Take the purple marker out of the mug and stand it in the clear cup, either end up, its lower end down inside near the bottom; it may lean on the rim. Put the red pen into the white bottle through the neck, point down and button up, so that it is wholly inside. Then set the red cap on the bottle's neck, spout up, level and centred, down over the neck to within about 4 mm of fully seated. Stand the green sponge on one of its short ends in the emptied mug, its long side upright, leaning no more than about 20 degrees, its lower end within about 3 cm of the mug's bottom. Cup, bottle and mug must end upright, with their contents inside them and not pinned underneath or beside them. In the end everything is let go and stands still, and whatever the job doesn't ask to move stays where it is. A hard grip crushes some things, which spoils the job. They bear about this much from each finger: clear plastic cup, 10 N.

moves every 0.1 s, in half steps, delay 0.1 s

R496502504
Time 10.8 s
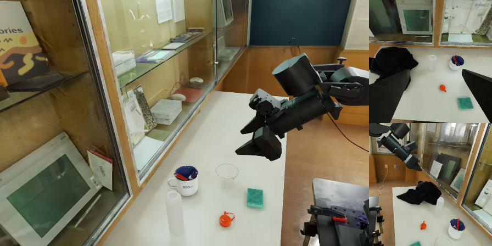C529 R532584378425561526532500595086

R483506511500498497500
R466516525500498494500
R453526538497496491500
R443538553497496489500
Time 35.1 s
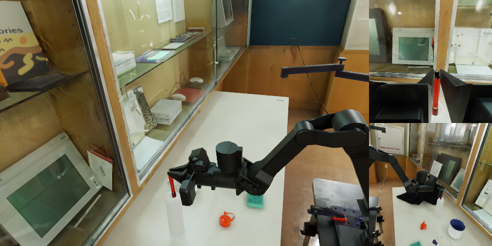C529 R484620394405508532532498595006

R500532500
R500532500
R499530499
R500528500
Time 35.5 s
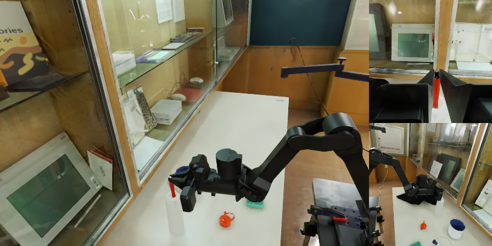C529 R484625394405508532532498595006

R501526501
R500522500
R500520500
R500518500
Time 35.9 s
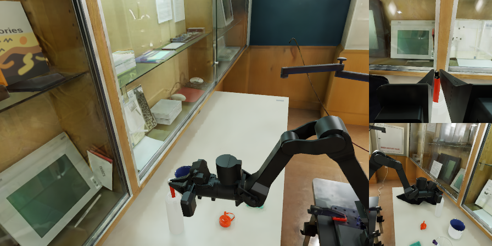C529 R484629394405508532532498595006

R500518500
R500518500
R500514500
R500512500
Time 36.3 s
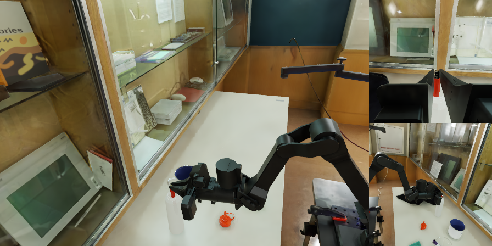C529 R484632394405508532532498595006

R500510500
R500510500
R500510500
R500512500
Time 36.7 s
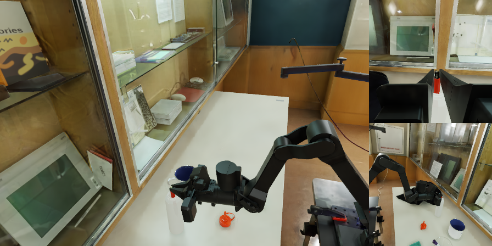C529 R484635394405508532532498595006

R500510500
R500510500
R500508500
R500510500
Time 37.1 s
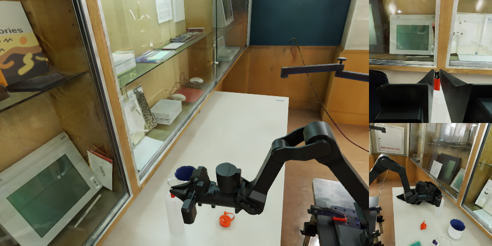C529 R484636394405508532532498595006

R500510500
R500510500
R500508500
hold
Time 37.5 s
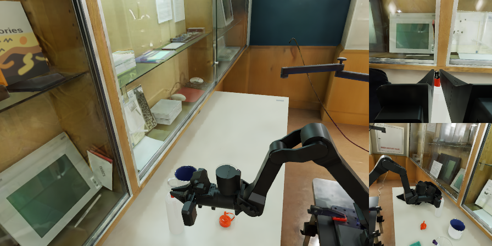C529 R484638394405508532532498595006

hold
hold
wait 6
R500500500500500500516
R500500500500500500516
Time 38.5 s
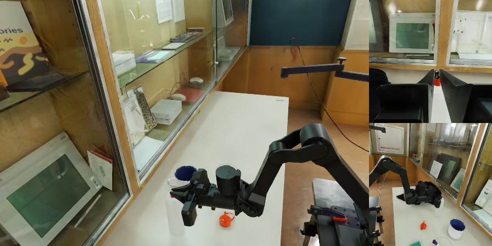C529 R484638394405508532532498595009

R500500500500500500510
hold
hold
hold
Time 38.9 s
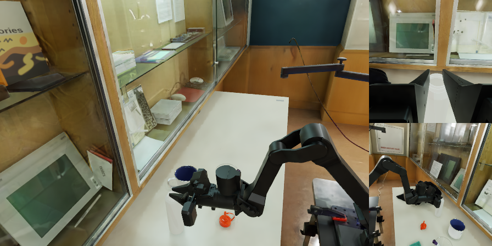C529 R484638394405508532532498595020

hold
R500488500500496494509
R500476500500492486509
R500472500500492483500
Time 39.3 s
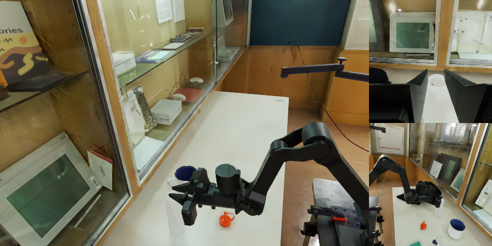C529 R484637394405511530530497595028

R500474500500488480509
R499474499500484475511
R499474499500484469515
R500474497500484469508
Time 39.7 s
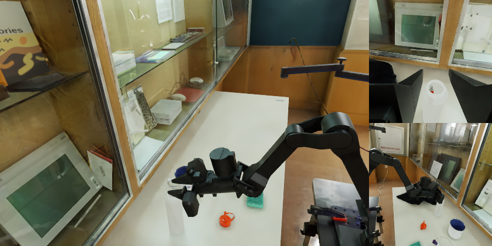C529 R484632394406526522521493598043

R501472499499484470515
R503474500499482470508
R500482500500490483506
R500492500500496494500
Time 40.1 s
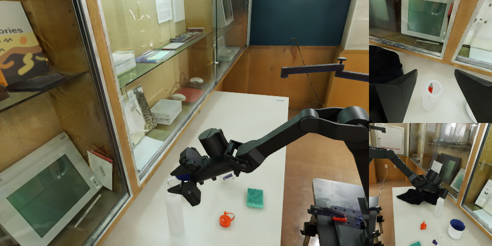C529 R484628393411545511508491599061

hold
hold
hold
hold
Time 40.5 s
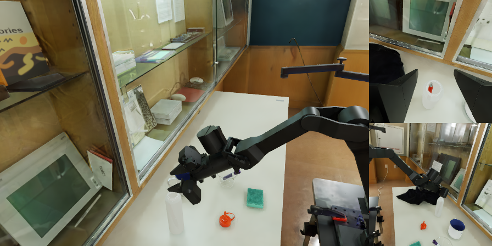C529 R484627393412546510507491599059

R517524509500502492500
R560584528500502469500
R621650538498500443500
R672684533492496426500
R694674512485494425500
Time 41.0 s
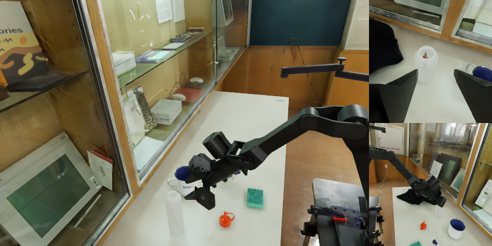C529 R500647399426567510505490599059

R681636491480492436500
R620578486484494460500
R551530489493496484500
R510506496
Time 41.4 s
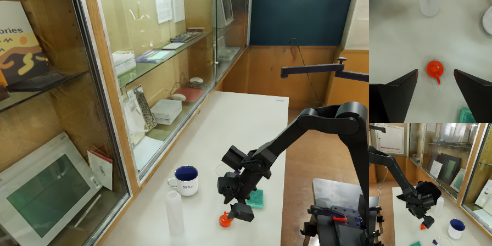C529 R530669398455589499498500600059

hold
hold
hold
R499510501
R496520504
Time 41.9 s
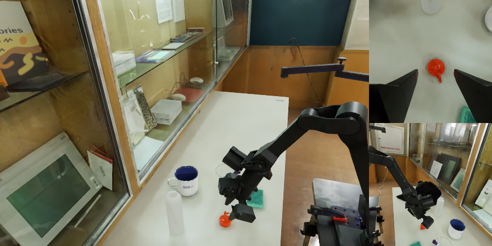C529 R530670398455589499497500600059

R497524503
R499522504500502500500
R499520504
R500520503
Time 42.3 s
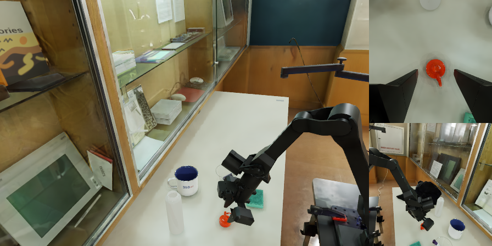C529 R529674398455589499497500600059

R499514501
R499512501
R496512501
R494512500
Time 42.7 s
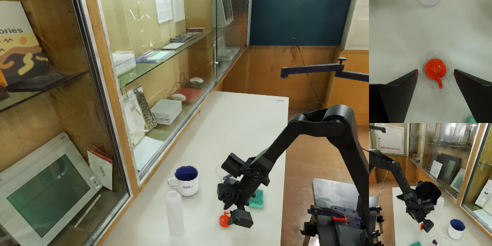C529 R529677399455589499498500600059

R497512500
R499510501
R499510501
R497510500
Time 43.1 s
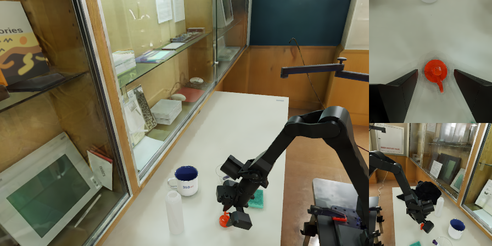C529 R528679399455589499498500600059

R496508501
R496508501
R497508503
R497510500
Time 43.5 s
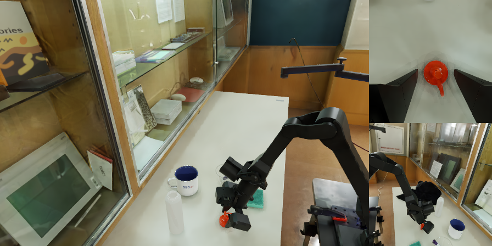C529 R528681399455589499498500600059

R499510501
R497510500
R496508501
R499506501
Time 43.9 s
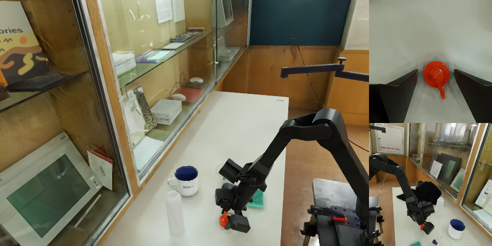C529 R527682399455589499498500600059

hold
hold
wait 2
R500500500500500500495
R500500500500500500495
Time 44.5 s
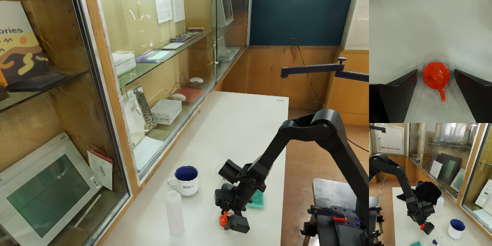C529 R527683399455589499498500600058

R500500500500500500495
R500500500500500500495
R500500500500500500495
R500500500500500500495
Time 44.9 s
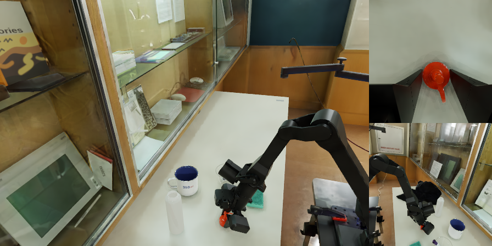C529 R527683399455589499498500600048

R500500500500500500495
R500500500500500500495
R499500499500500500495
R503500500500502500495
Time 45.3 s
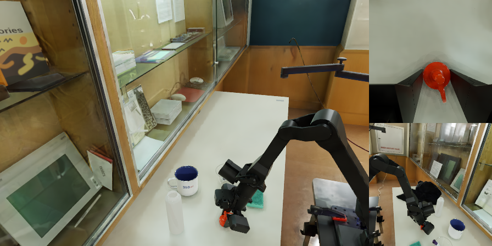C529 R527683399455589499498500600040

R500500500500500500495
R500502500500500500495
R500500500500500500495
R500488500500500500507
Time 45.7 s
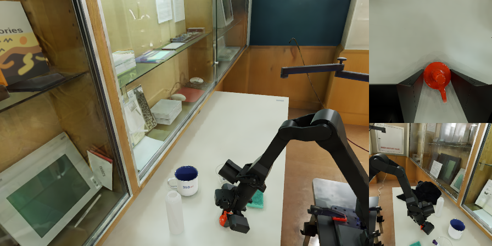C529 R527683399455589499498500600040

R500476500
R500472500
R499484501
R500496500
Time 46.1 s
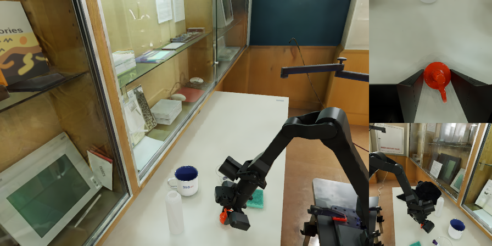C529 R527679399455589499498500600039

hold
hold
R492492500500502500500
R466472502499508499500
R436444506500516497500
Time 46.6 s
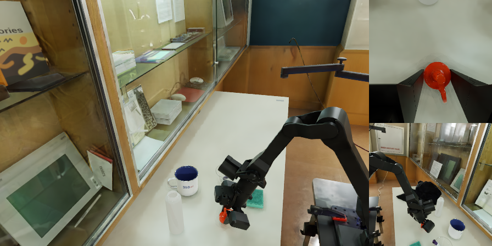C529 R526678399456590500499500600039

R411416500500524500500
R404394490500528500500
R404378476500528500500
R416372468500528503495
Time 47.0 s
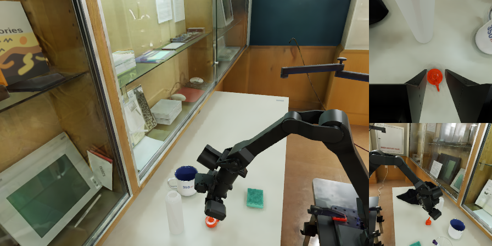C529 R509662398458590506515500599034

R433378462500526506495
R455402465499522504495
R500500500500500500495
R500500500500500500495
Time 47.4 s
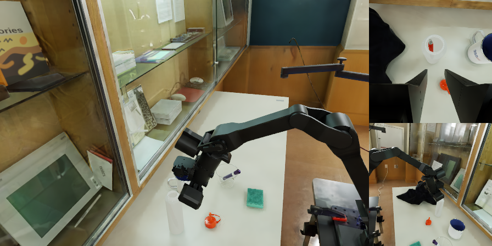C529 R498641391457589513530501595019

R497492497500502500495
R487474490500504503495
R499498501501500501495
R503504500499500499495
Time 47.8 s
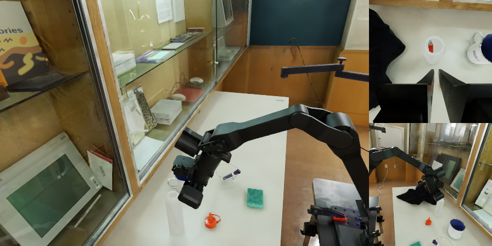C529 R498641391457589513530501595010

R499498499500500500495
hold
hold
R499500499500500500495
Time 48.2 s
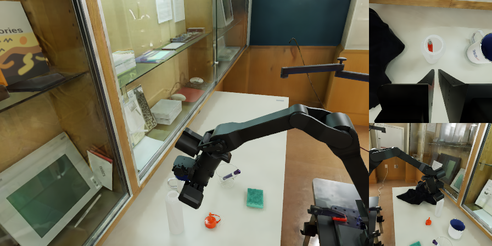C529 R498642391457590513530501595005

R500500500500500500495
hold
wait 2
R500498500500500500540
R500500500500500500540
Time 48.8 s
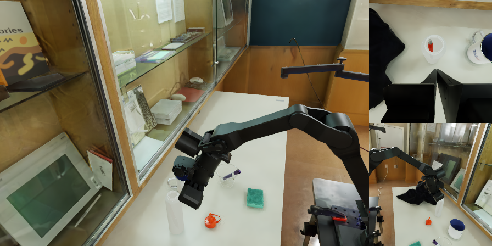C529 R498642391457590513530501595008

R500500500500500500540
R500498500500500500530
R500500500500500500512
R500500500500500500506
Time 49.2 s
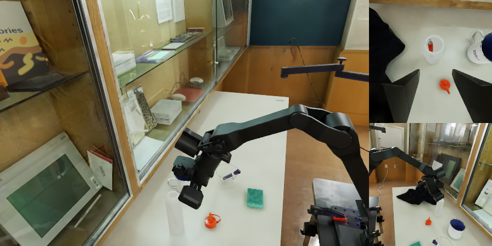C529 R498642391458590513530501595062

hold
hold
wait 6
R500506503
R510528510500496503500
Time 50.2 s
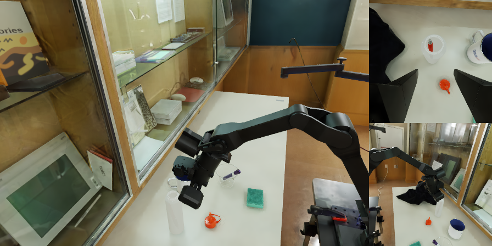C529 R498642391457590513530501595059

R524554519500494503500
R538576525501492504500
R549584525501492504500
R559586521501490507500
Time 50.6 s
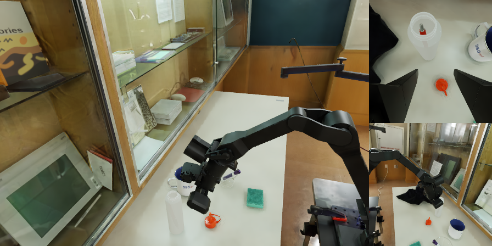C529 R503653395455588512526501596059

R565578515501490507500
R562566509503492506500
R554550504504494504500
R533530499503494503500
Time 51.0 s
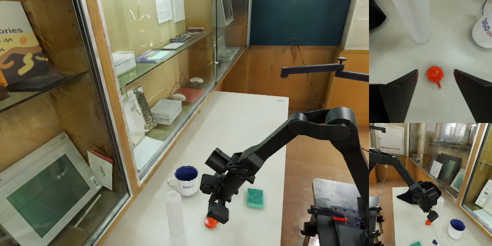C529 R517668398450586510520501598059

R514512500
hold
hold
hold
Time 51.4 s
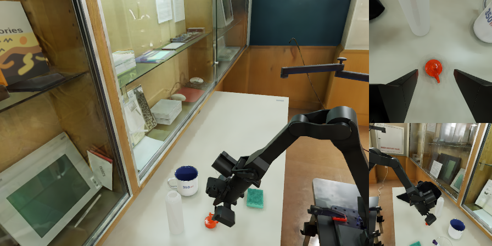C529 R518669398449585509518500598059

hold
R499512499
R497520500
R496526499
R496522499
R497520500
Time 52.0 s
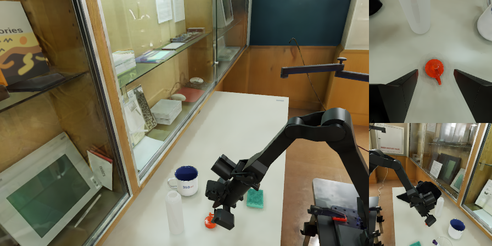C529 R517673398449585509518500598059

R496516501
R496512501
R496512501
R494512500
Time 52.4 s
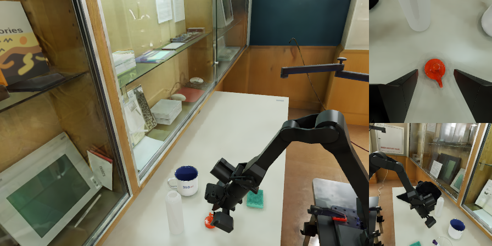C529 R517676398449586509518500598059

R496512501
R494510500
R496508501
R497510503
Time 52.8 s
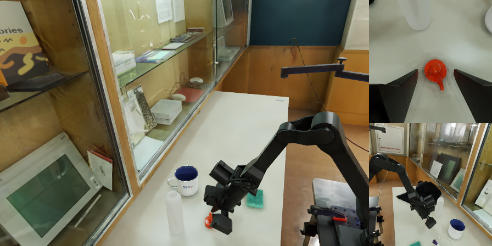C529 R516678398449586509518500598059

R496510501
R496508501
R496508501
R497508500
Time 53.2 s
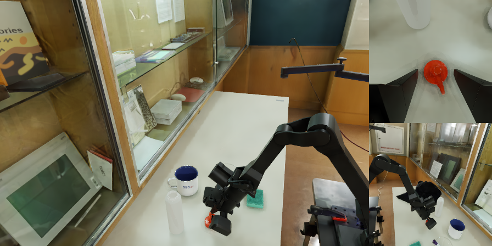C529 R515680398449586509518500598059

R497508500
R496508501
R496508501
R496508501
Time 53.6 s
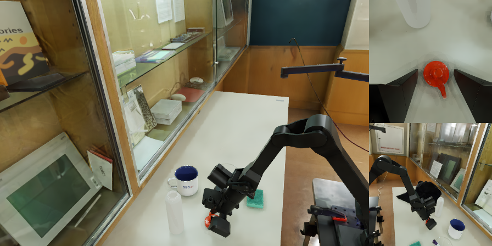C529 R515682398449586509518500598059

R497506500
hold
hold
hold
